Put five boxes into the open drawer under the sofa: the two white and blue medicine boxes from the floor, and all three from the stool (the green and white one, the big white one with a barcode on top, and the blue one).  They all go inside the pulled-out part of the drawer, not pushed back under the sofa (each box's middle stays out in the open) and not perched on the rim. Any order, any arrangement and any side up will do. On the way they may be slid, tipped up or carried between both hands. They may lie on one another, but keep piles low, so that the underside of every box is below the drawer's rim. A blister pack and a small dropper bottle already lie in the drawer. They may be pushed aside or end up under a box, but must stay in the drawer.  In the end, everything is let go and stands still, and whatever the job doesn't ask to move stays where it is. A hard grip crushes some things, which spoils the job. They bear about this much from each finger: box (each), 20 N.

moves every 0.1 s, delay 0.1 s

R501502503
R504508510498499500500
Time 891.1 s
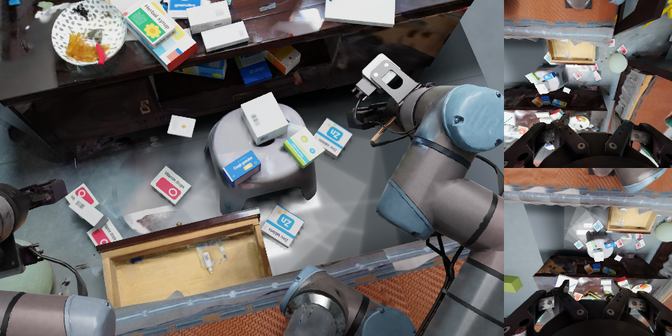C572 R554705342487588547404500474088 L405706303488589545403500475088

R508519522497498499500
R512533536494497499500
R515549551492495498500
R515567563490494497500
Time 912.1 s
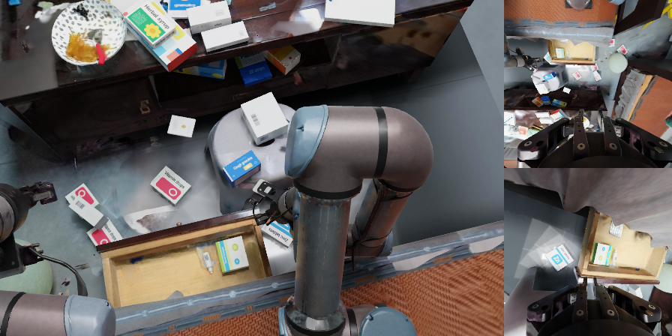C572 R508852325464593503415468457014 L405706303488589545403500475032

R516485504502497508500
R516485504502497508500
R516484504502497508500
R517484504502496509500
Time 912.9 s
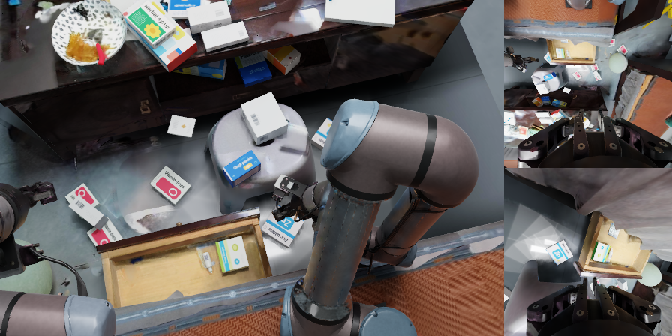C572 R516844327451587503423458451014 L405706303488589545403500475032

R516485504502497508500
R516484504502497508500
R517483504503496509500
R517483504503496509500
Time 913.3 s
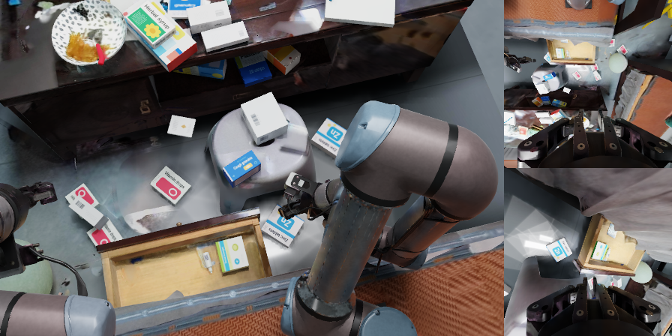C572 R520841328445583503428454448014 L405706303488589545403500475032

R517483504503496509500
R516485504502496508500
R516485505502497508500
R516485505502497508500
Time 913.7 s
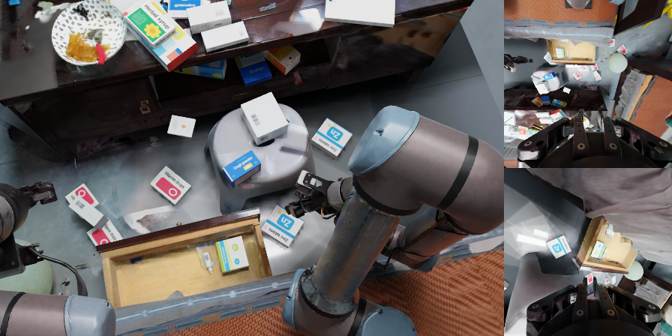C572 R524837329439579503433450445014 L405706303488589545403500475032

R517484505502497508500
R517483506502496509500
R517483505502496509500
R517484505502496508500
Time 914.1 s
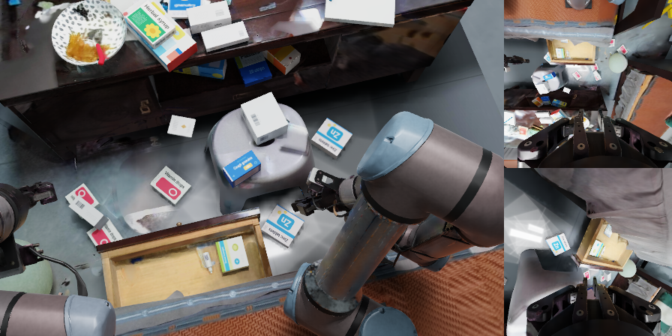C572 R528833330434575503438447442014 L405706303488589545403500475032

R516485505502497508500
R512488504502498506500
R511489504502498505500
R510490503502498505500
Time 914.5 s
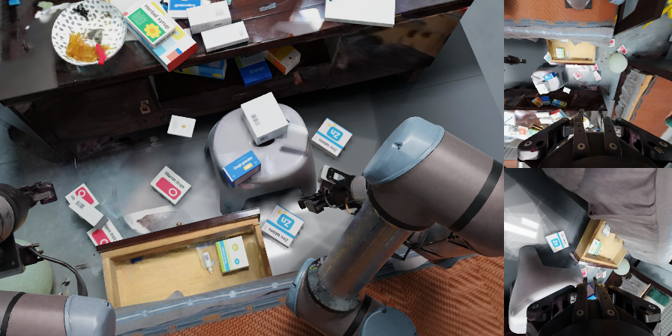C572 R532830331429570502443444440014 L405706303488589545403500475032

R510490503502498505500
R509491503501498505500
R509491503501498504500
R508492503501498504500
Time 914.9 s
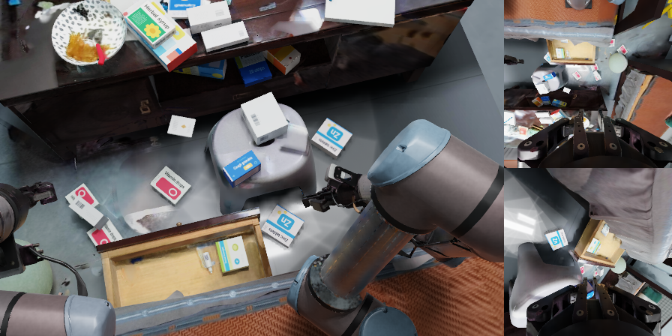C572 R534827332426567502447443438014 L405706303488589545403500475032

R508493503501498504500
R507493502501498503500
R506494502501499503500
R506494502501499503500
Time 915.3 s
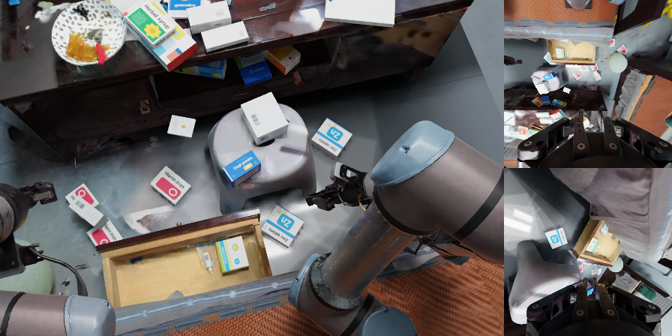C572 R536826332424565501449442436014 L405706303488589545403500475032

R505495502
R505495502
R504496502501499502500
R504496501
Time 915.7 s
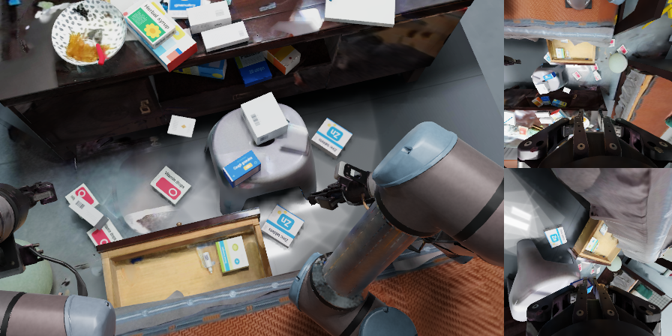C572 R537825333423563501451441436014 L405706303488589545403500475032

R503497501
R503497501501499502500
R503497501
R503497501
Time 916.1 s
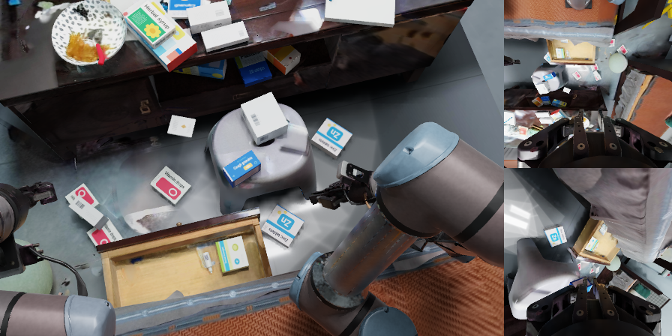C572 R538824333422562501452441435014 L405706303488589545403500475032

R503497501
R503497502500499502500
R503497502
R503497501
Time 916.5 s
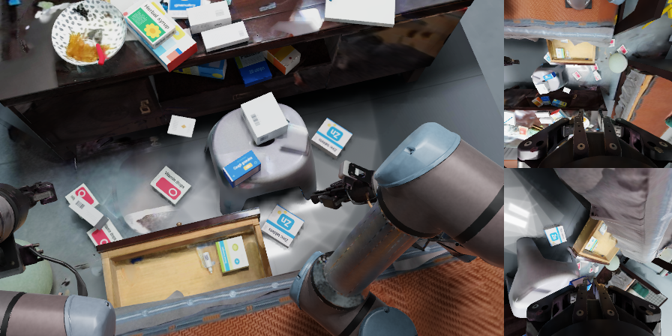C572 R539823333421561500453441434014 L405706303488589545403500475032

R503497501
R502498500
R502499500
hold
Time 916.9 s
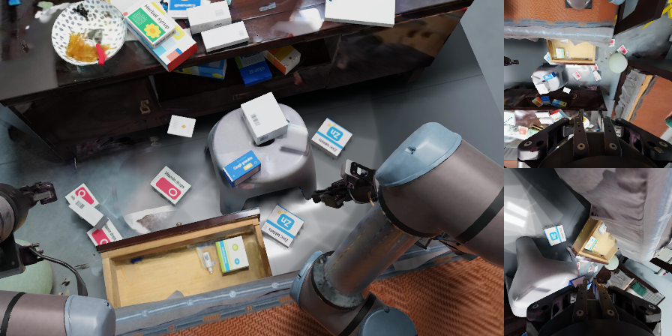C572 R540822333420560500454440434014 L405706303488589545403500475032

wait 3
L501501502
L504505506500498498500
L508510514499496496500
L514518524499494493500
L521527533498491490500
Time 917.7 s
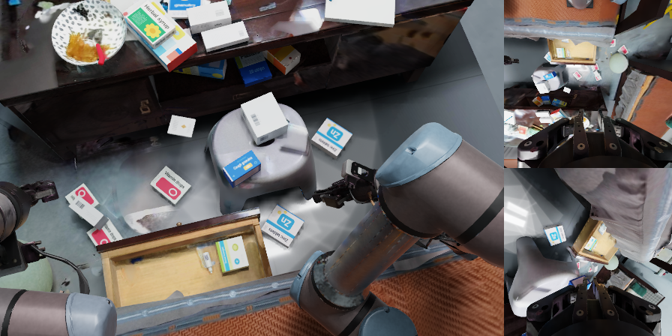C572 R540822333420561500454440434014 L406707305489589545404501473032

L528535542497488487500
L535544549496486484500
L542553554495483482500
L548562557494480480500
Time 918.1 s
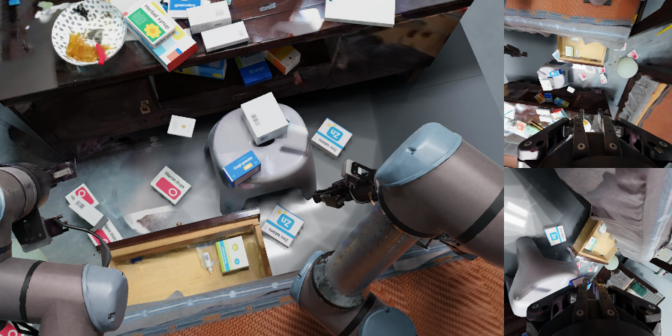C572 R540822333420561500454440434014 L412715314494591542407510464032

L554571559493478479500
L560580558491475478500
L565587555489473477500
L569594550487472477500
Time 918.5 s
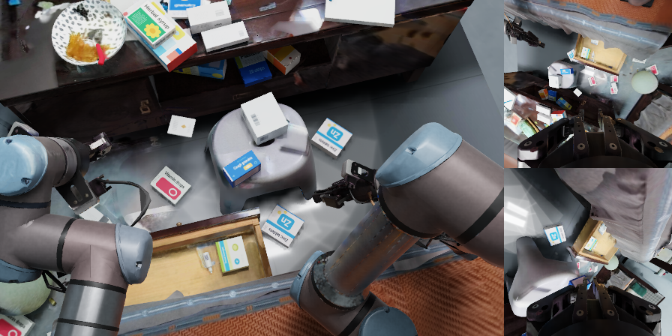C572 R540822333420561500454440434014 L425731328503593536418522448032

L572600544485470477500
L556578531488477482500
L557582525486476483500
L559586519485475483500
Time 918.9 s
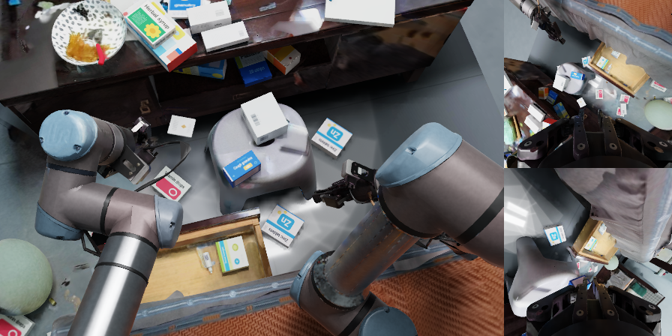C572 R540822333420561500454440434014 L441753339513595527437529428032

L565596514482472483500
L569604508479469483500
L570607500477467484500
L569607491476467485500
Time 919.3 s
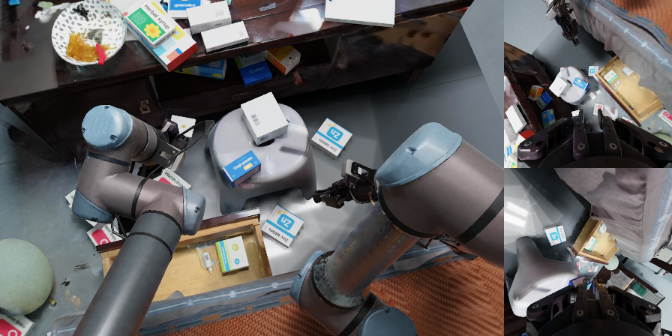C572 R540822333420561500454440434014 L456775343521596517459525412032

L566605483475467487500
L561601477475468489500
L556595471475470491500
L550589467476471492500
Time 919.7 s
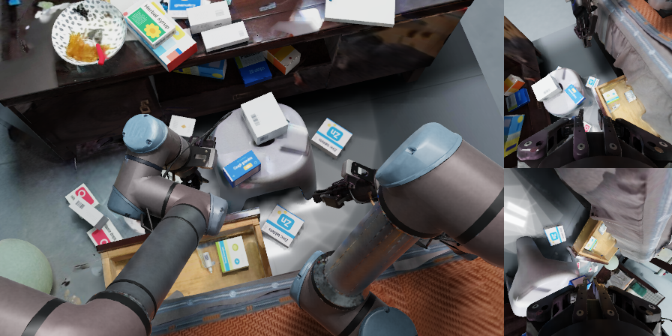C572 R540822333420561500454440434014 L472800339529596504487508401032

L545581464477473494500
L539573463479475495500
L533564464480478497500
L527555466482481498500
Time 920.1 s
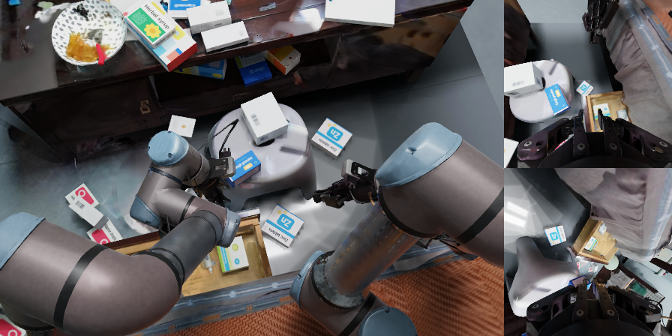C572 R540822333420561500454440434014 L483820331534594493510489401032

L522545470485484498500
L517535475488488499500
L512525481491491499500
L507516488494494500500
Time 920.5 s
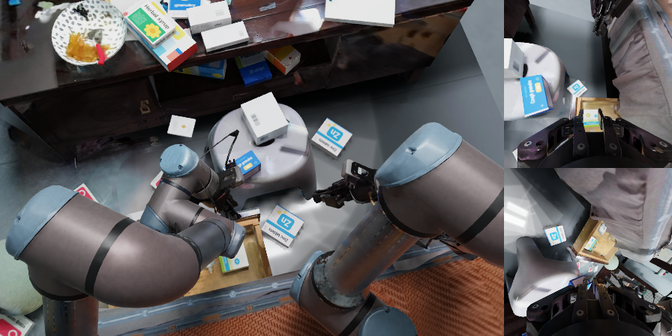C572 R540822333420561500454440434014 L489831324537592486523476406032

L504509493497497500500
L502505496
L501503498
L501502498
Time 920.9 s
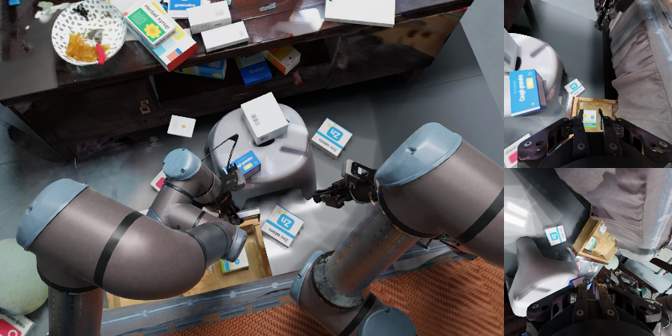C572 R540822333420561500454440434014 L490834322538591484527473408032

hold
hold
hold
hold
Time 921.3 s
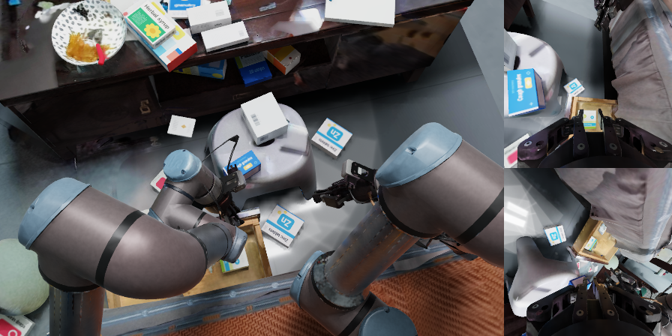C572 R540822333420561500454440434014 L490835321538591484527473408032

hold
R500503502
R500512505500498499500
R499527510500496498500
R497545517500494496500
R493565521499492494500
R488584523499491492500
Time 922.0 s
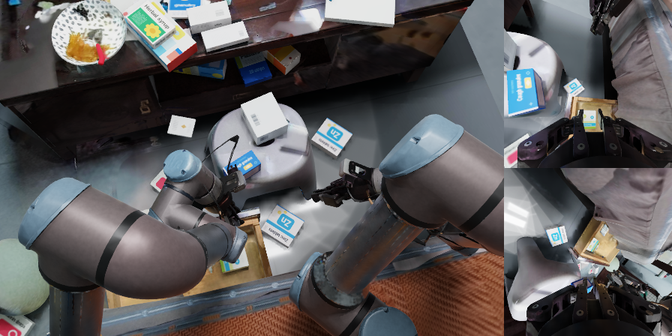C572 R540828335421562498455440433014 L490835321538591484527473408032

R481601522499489490500
R474615518500489489500
R466624511500488489500
R472598506501491491500
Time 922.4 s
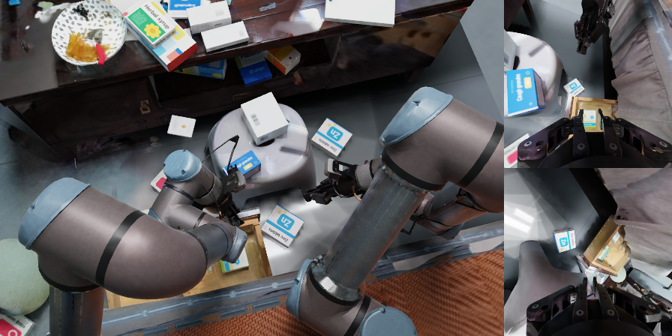C572 R536850341427567491457443430014 L490835321538591484527472408032

R468600498501491492500
R465599491501492492500
R462602484502492492500
R462598479502492492500
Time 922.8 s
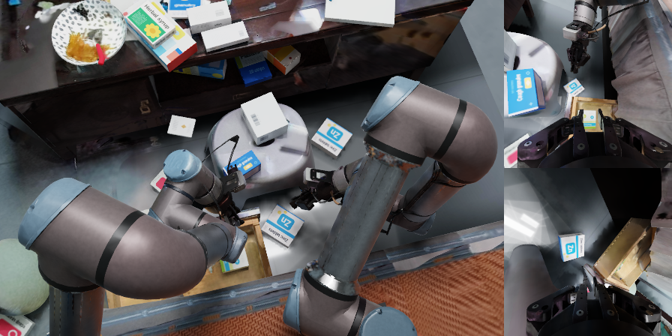C572 R528875341433572485458446426014 L490835321538591484527473408032

R466585477502493493500
R474565480502495495500
R483542485501497497500
R491525491
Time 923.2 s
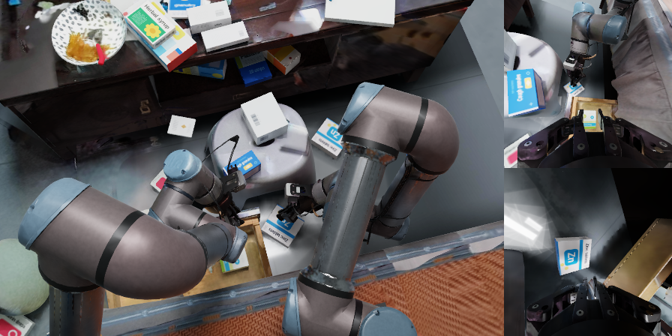C572 R520896337438576483460450423014 L490835321538591484527473408032

R495513495
R498507498
R499503500
hold
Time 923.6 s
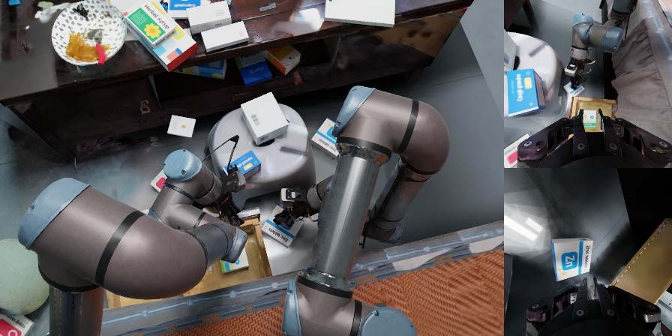C572 R518900335439577482460450423014 L490835321538591484527473408032

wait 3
R497505502501501500500
R494509504502503501500
R491514506503505502500
R489516507504506503500
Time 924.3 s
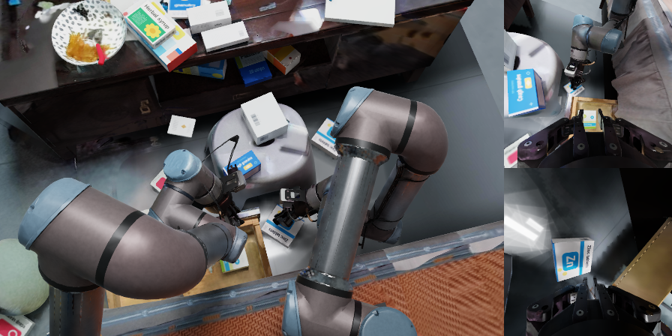C572 R517902335439577483459451423014 L490835321538591484527473408032

R488518508505506504500
R488517508505506504500
R487518508505506504500
R487518508505506503500
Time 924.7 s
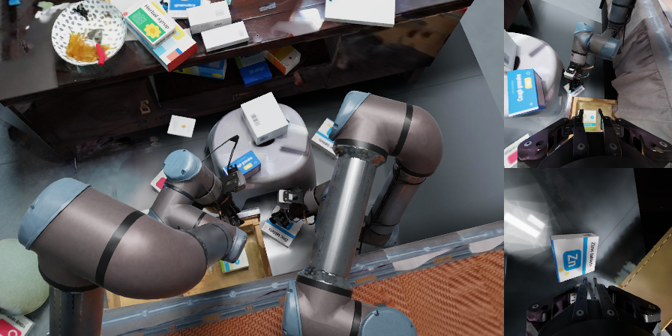C572 R515906337436576489457453423014 L490835321538591484527473408032

R487518509505507503500
R487519509505507503500
R487519509505507504500
R487518508505506504500
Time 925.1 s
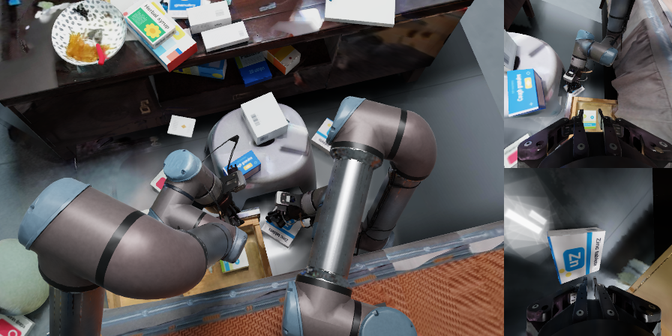C572 R512911340434575496454455424014 L490835321538591484527473408032

R488518508503505503500
R488518507502503502500
R491514506
R490514501
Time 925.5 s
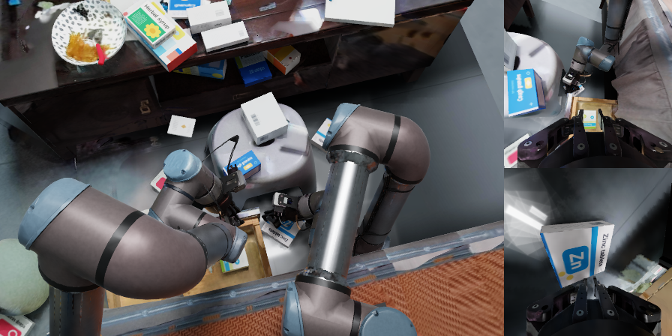C572 R509915342432573501452456424014 L490835321538591484527473408032

R488514497
R490511496
R492509495
R494507495
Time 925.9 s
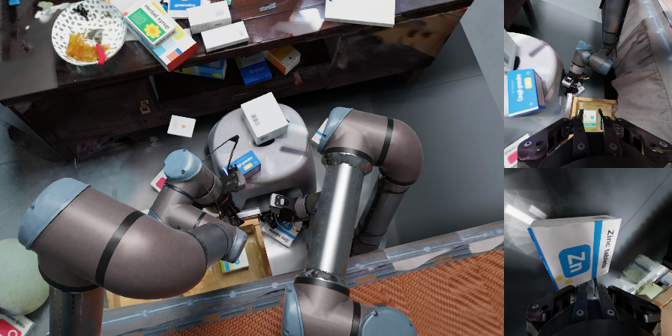C572 R506918342432573502451456424014 L490835321538591484527473408032

R500504492500496498500 L504503501
R505503488501492497500 L509506502
R510502483501488495500 L513509502
R511502482500488494500 L514509502
